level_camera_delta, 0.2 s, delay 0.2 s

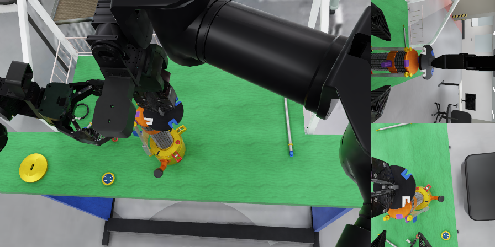R -147 596 296, 0 100 0, -99 0 15, 6. L -231 651 307, 96 25 -14, -15 0 -99, 75. Camera 874, -15 91 39, 99 16 0

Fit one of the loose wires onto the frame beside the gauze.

R495501499500498499494 L500500500500500500501
